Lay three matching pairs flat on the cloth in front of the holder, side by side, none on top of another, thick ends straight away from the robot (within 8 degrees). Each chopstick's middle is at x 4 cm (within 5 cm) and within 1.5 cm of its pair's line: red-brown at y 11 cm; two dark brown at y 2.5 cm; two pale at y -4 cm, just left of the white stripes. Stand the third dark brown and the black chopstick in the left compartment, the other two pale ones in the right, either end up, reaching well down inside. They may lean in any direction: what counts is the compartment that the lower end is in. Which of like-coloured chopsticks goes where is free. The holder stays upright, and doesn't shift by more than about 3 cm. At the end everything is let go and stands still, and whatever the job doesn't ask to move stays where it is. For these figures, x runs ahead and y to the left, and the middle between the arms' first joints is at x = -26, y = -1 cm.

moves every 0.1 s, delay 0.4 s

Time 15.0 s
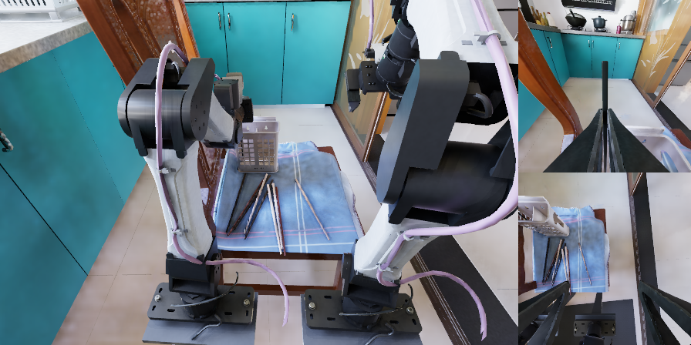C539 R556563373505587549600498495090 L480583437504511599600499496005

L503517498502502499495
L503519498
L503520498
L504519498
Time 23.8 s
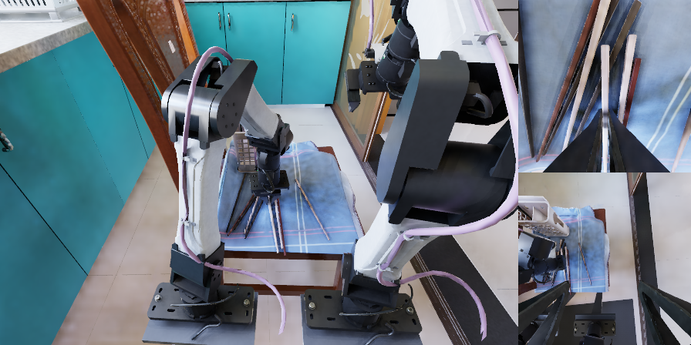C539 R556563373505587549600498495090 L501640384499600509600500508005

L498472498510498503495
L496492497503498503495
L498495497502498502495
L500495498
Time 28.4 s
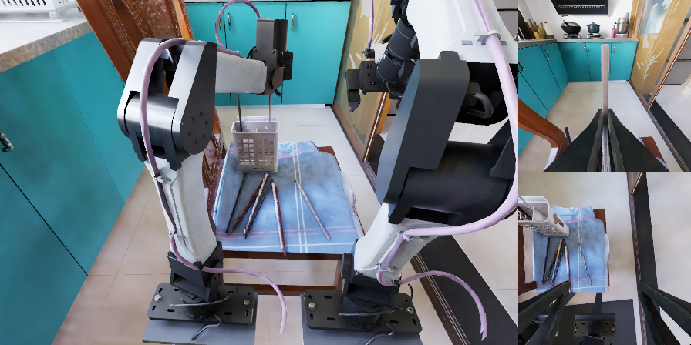C539 R556563373505587549600498495090 L506555436503514599600505496005

L503527506507503499495
L503525505507503499495
L503514506507503499495
L503510505507503499495
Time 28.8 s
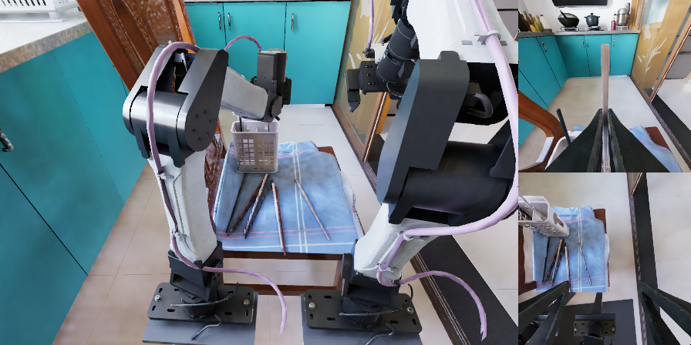C539 R556563373505587549600498495090 L505571434503517599600507496005

L503508505507502499495
L503511505506502499495
L503513505504502500495
L503509505504503500495
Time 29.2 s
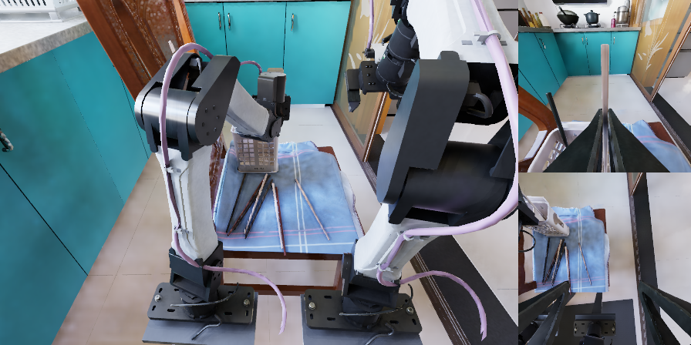C539 R556563373505587549600498495090 L505581434503516599600506496005

L503506504504503500495
L503506504504503500495
L503508504504503500495
L503510504503503500495
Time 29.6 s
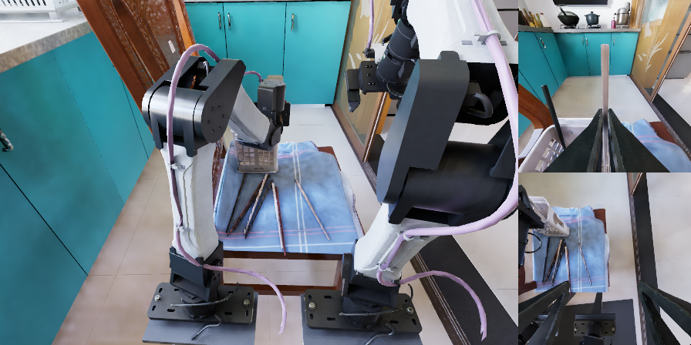C539 R556563373505587549600498495090 L505585434503514599600506496005

L503510504503502500495
L503506505503502500495
L503503505503502500495
L503501505503503500495
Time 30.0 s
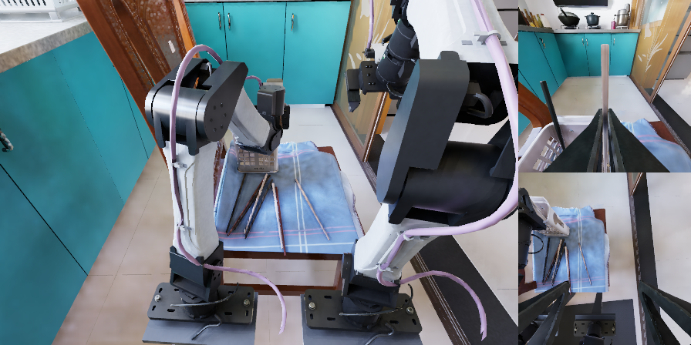C539 R556563373505587549600498495090 L505587434503513599600505496005

L503501504503503500495
L503501504503503500495
L503502504503503501495
L503502503502502501495
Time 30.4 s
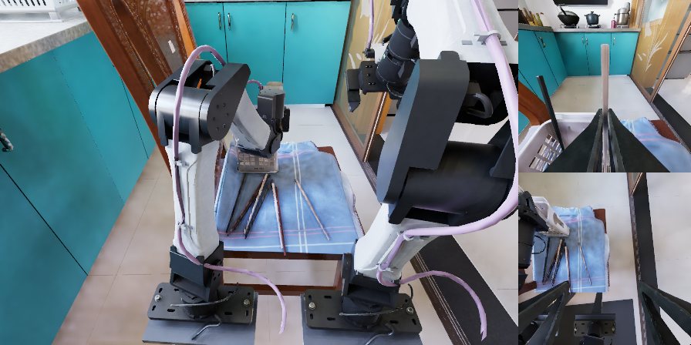C539 R556563373505587549600498495090 L505589434503513599600505496005

L501501502
L500499502
L499499501
hold
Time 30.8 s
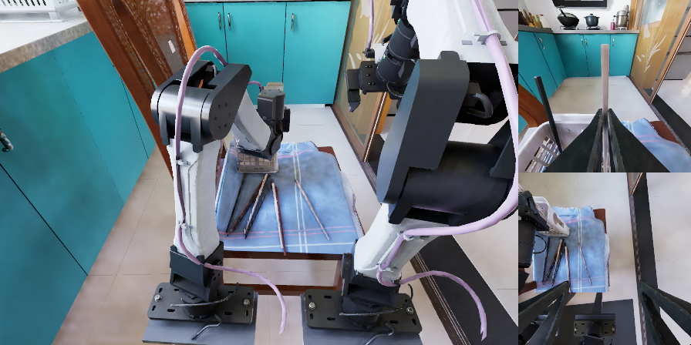C539 R556563373505587549600498495090 L505589434504512599600505495005

hold
hold
hold
hold
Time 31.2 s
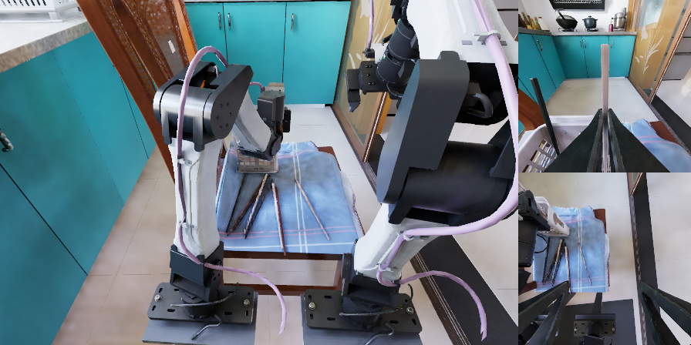C539 R556563373505587549600498495090 L506589434505510599600506494005

L500501500500500500514
L500501500500500500511
L500500500500500500509
hold
hold
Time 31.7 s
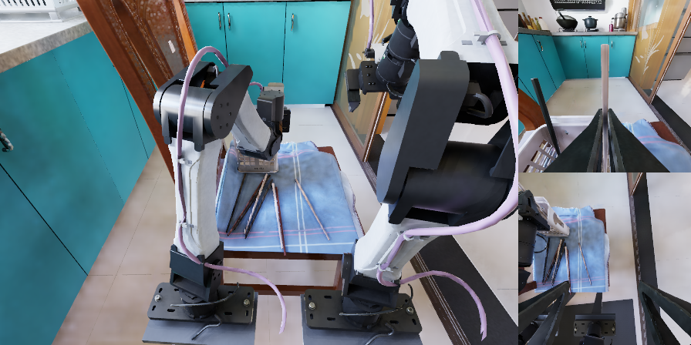C539 R556563373505587549600498495090 L506589435505510599600506494006

hold
L499496486496500499500
L498493472492500499500
L497488449484500499500
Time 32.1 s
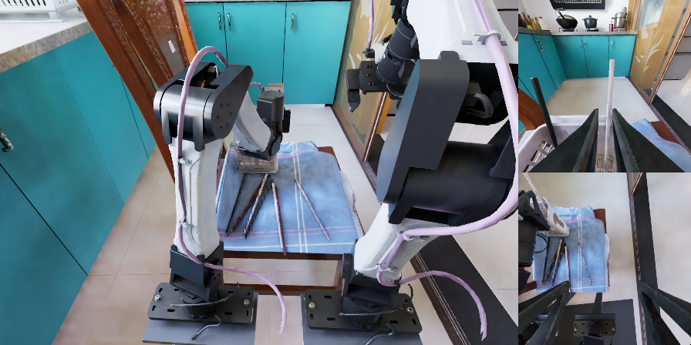C539 R556563373505587549600498495090 L506589435505510599600506494017

L498478435480501497500
L498489433474504499500
L494512438467506502500
L490541446460509507500
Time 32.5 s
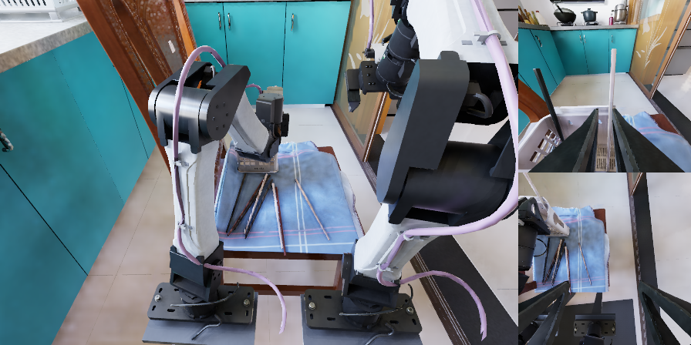C539 R556563373505587549600498495090 L504591430505517598600507494017

L492551449457512508500
L492546454458513507500
L492538456461512506500
L495537461462512506500
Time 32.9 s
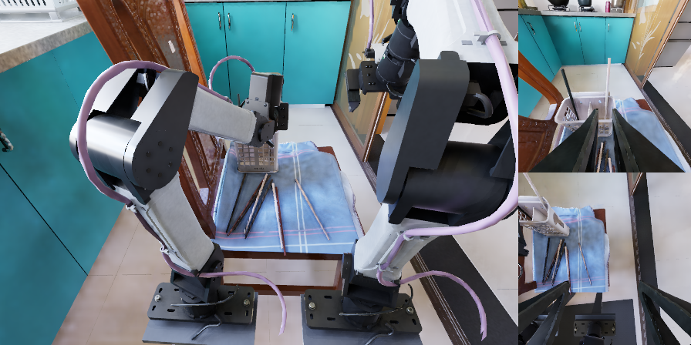C539 R556563373505587549600498495090 L503582413510534594599504488017

L497543464462511507500
L497556472461509509500
L497563477460507510500
L498560484464505509500
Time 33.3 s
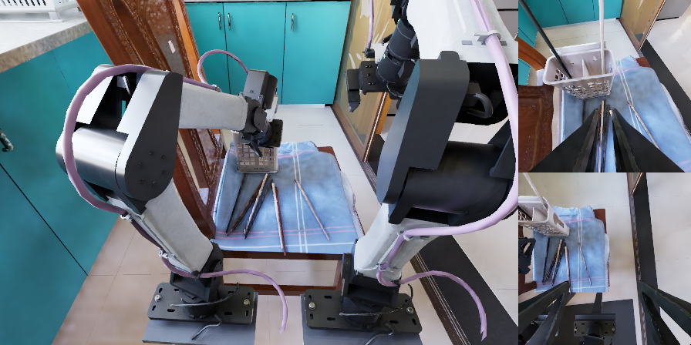C539 R556563373505587549600498495090 L500596402516568572597504476017

L498552490468503509500
L498538492475502507500
L498527494480501506500
L498512492487501504500
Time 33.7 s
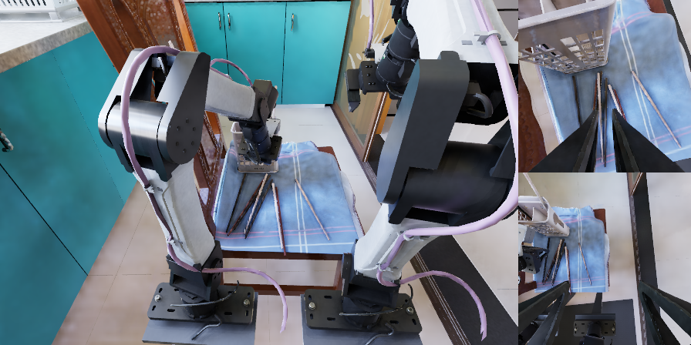C539 R556563373505587549600498495090 L500615397512591541595502468017

L498502491492500502500
L498496491495500501500
L498494492496500501500
L498494493496500501500
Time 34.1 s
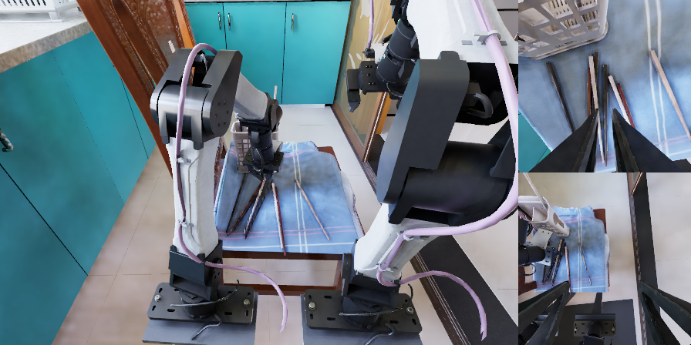C539 R556563373505587549600498495090 L500630397506598517594501466017

L498494494497500501500
L499495495
L499497496
L500497497
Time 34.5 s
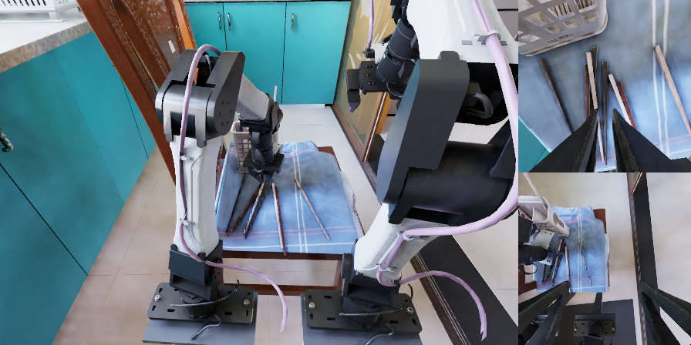C539 R556563373505587549600498495090 L499631396505599514594500465017

L500497500
L501497501
L501497502
L501497502
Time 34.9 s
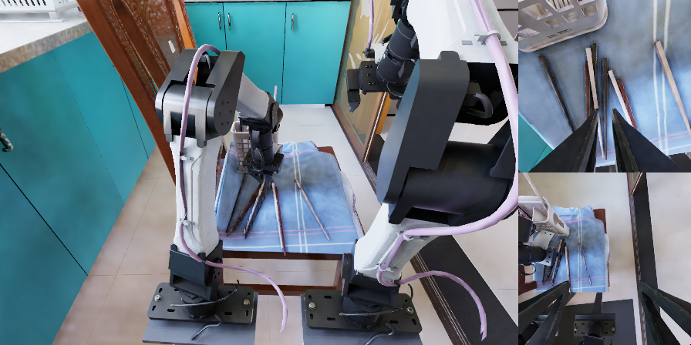C539 R556563373505587549600498495090 L499630395504599512594500465017

L501497502
L501498501
L501498501
L501498501
L501498501
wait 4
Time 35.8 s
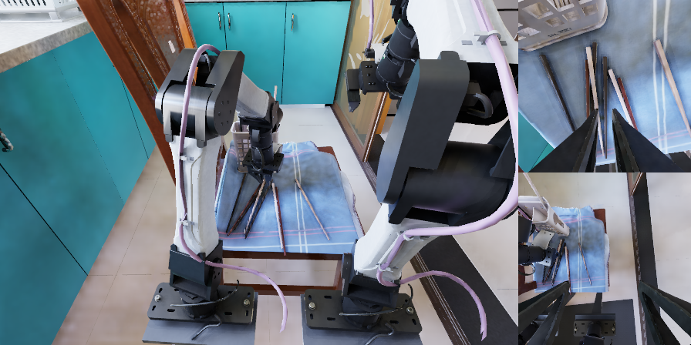C539 R556563373505587549600498495090 L499630395504599512594500465017

L500515498498500501500
L500529496496500501500
L500535496496500501500
L498540494495500502500
L498536492495500502500
L498529494496500502500
L498522495497500501500
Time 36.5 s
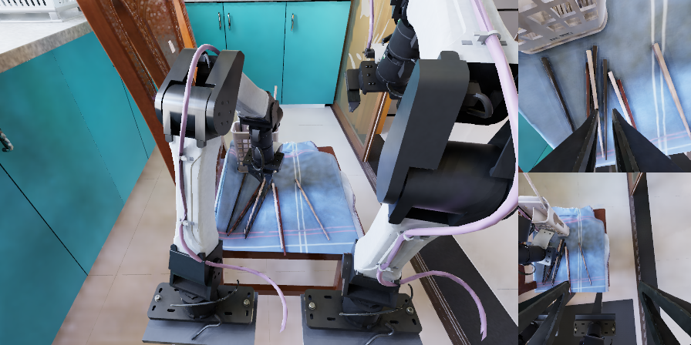C539 R556563373505587549600498495090 L499630396505599513594500465017

L497520494496500501500
L497519492495500502500
L497519490495500502500
L497519490495500502500
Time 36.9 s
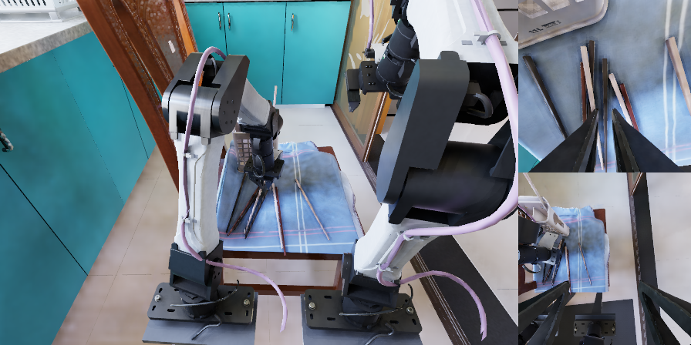C539 R556563373505587549600498495090 L499636396504599512594500465017

L497519491495500502500
L497516491495500502500
L498510494497500501500
L499503498
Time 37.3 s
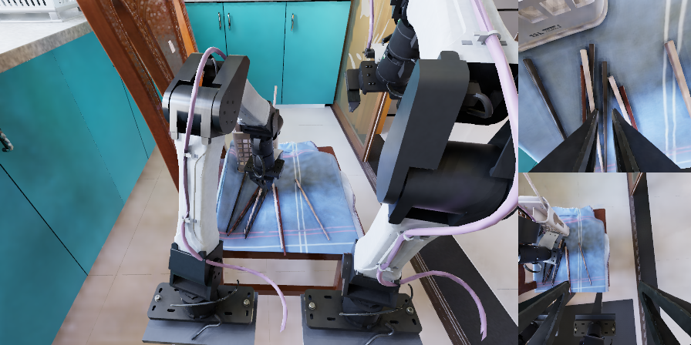C539 R556563373505587549600498495090 L500636396505599513594500465017

hold
hold
L500501499500500500483
L500501499500500500483
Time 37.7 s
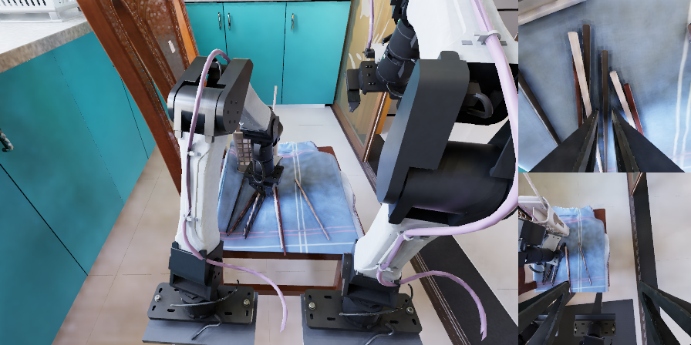C539 R556563373505587549600498495090 L499640394503600508594500465017

L499501499500500500495
L499501499500500500495
L500501499500500500495
L500493498
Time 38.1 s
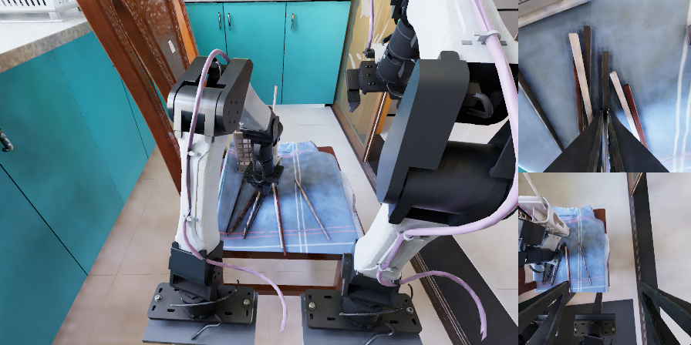C539 R556563373505587549600498495090 L499640394503600509594500465005

L500485498
L500467499505500498495
L500448501511500496495
L501429503519500493495
L502419506524500492495
L502442506518500494495
L501467505511500497495
L501488503504500499495
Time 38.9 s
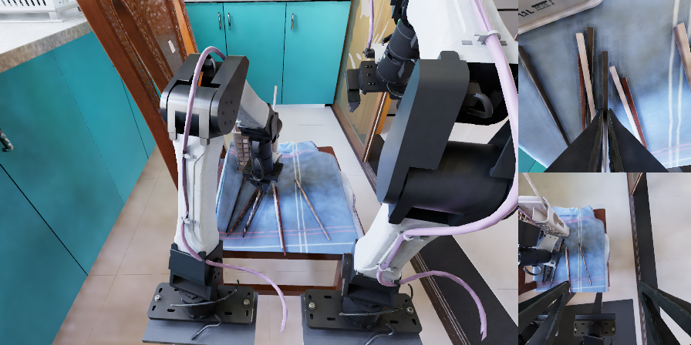C539 R556563373505587549600498495090 L498634393505599513594500465005

L500494502
L501491504503500499495
L501491504503500499495
L501491504503500500495
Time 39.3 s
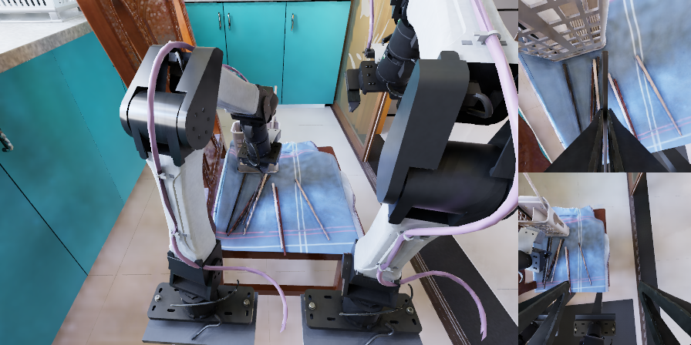C539 R556563373505587549600498495090 L499619394511595529594500465005

L501491504503500500495
L501492504
L502492504
L502493504
L502495503
L501497502
hold
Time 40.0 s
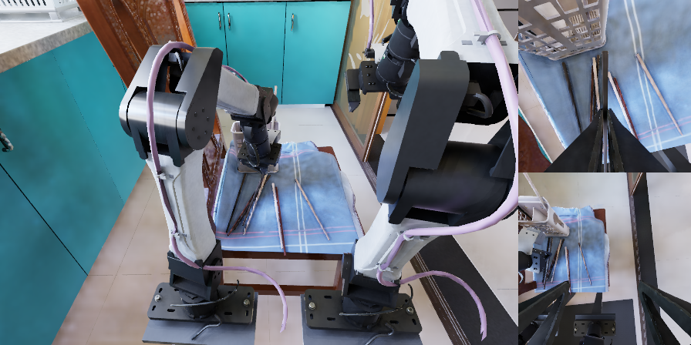C539 R556563373505587549600498495090 L499618394511595529594500465005

hold
hold
L498481502506498499495
L496463503511497497495
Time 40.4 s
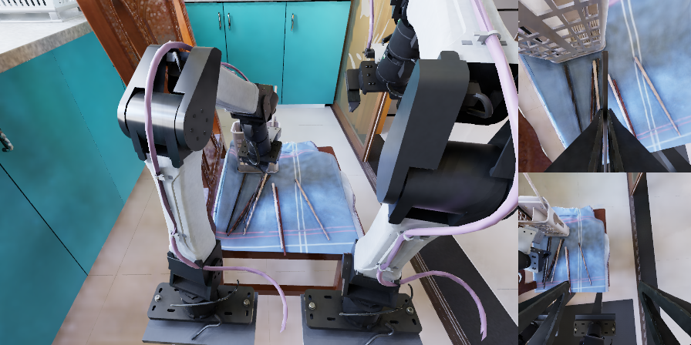C539 R556563373505587549600498495090 L499617395511595530594500465005

L493443504518495495495
L492434504520494495495
L490433504520493495495
L489436505519492496495
L488437506520492496495
L487437507520492495495
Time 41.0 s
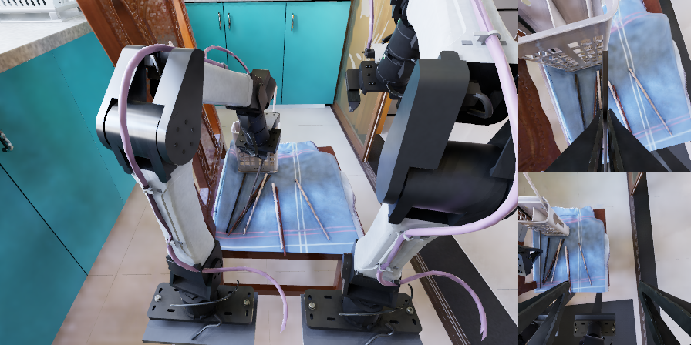C539 R556563373505587549600498495090 L499604396514589544594501467005

L488437512521492495495
L488437518522492494495
L489441526524492494495
L487444533525492494495
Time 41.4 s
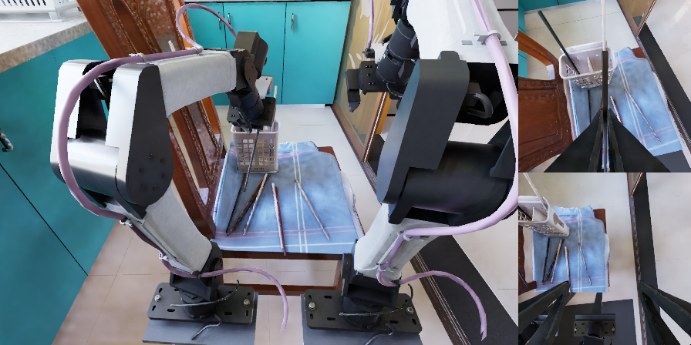C539 R556563373505587549600498495090 L496580397516575565596503473005

L487453541525492494495
L487459547524492494495
L490467546522494495495
L492480551519495496495
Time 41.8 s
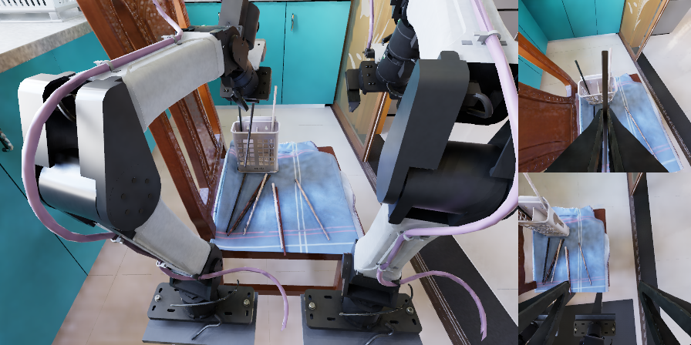C539 R556563373505587549600498495090 L494562400516558580598503479005

L492488553518496497495
L492493556518496498495
L494495543514497499495
L495497542514498499495
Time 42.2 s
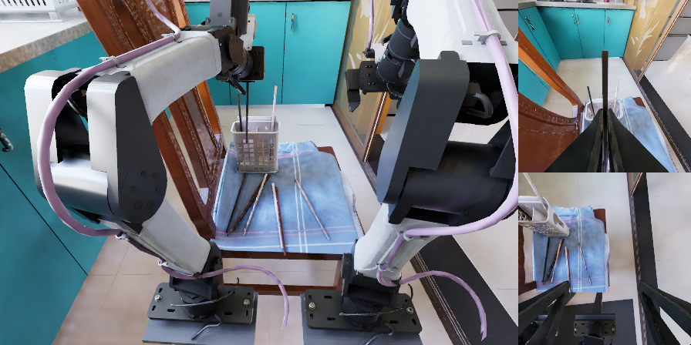C539 R556563373505587549600498495090 L491551411513540591599500486005

L493498544515498498495
L492500543513498499495
L493502540512498499495
L495498535512499499495
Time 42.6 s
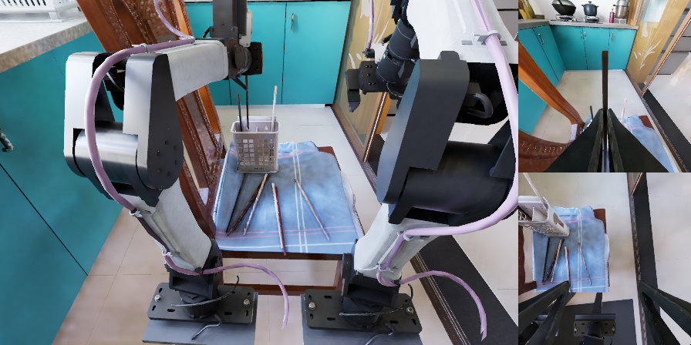C539 R556563373505587549600498495090 L489549424510527596599499490005

L496499525511500499495
L496506517509500500495
L496522509506500500495
L497540505504500501495
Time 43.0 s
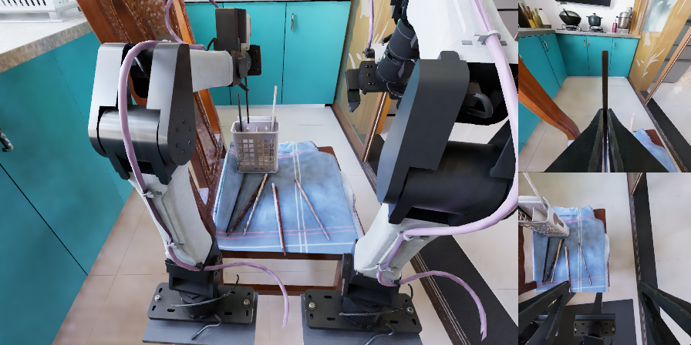C539 R556563373505587549600498495090 L488551435507519598600498493005

L497541505
L498543505
L498541504
L498546502
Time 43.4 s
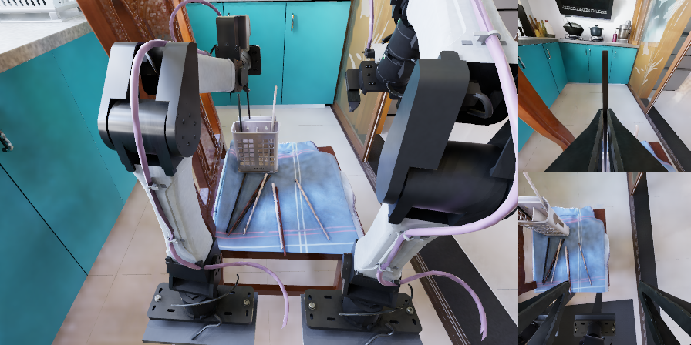C539 R556563373505587549600498495090 L488552438507511599600497494005

L499551501
L499550501
L499545500503501501495
L498531501504501500495
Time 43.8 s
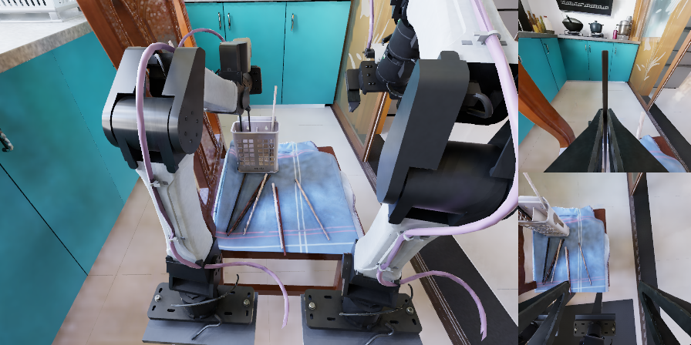C539 R556563373505587549600498495090 L487564437507512599600497494005

L498525500504501500495
L499522500504501500495
L499525499
L499528499
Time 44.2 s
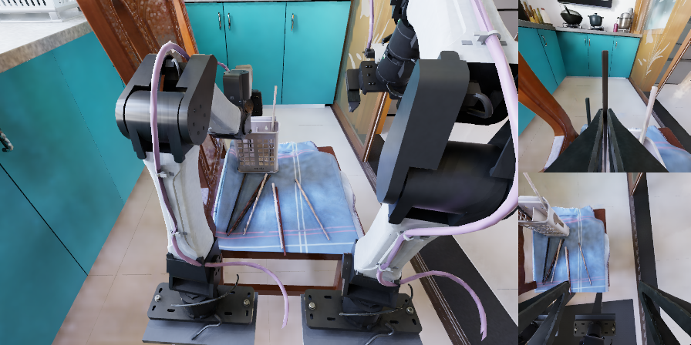C539 R556563373505587549600498495090 L487580437507514599600498494005

L499525499
L499521499
L499519499
L499521498
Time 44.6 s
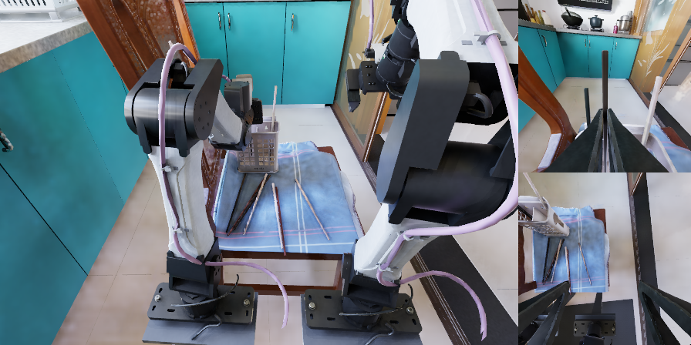C539 R556563373505587549600498495090 L487584437507511599600497494005

L498523498
L498524498
L498522498
L498519498
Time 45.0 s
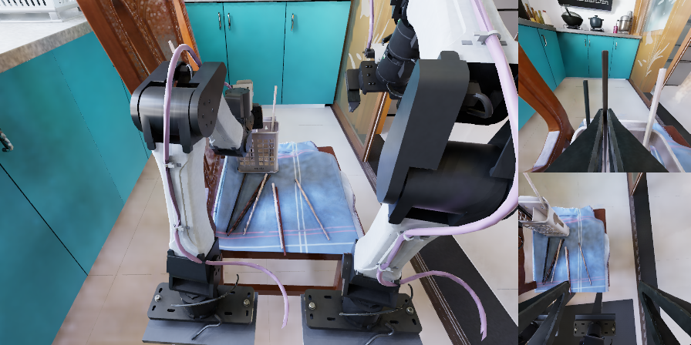C539 R556563373505587549600498495090 L487587437507510599600497494005

L498516498
L498515498
L498516498
L498517498
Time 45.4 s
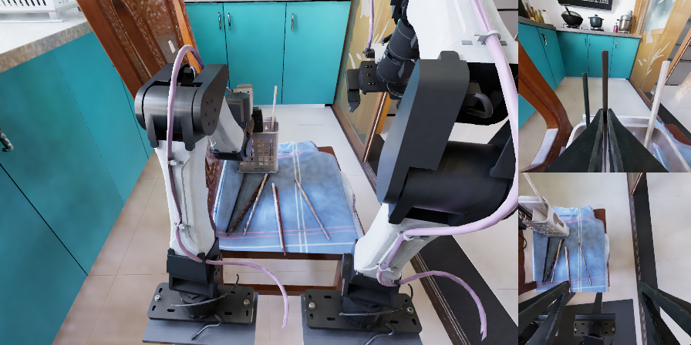C539 R556563373505587549600498495090 L487590436507510599600497494005

L499515499
L499508499
hold
L499497500
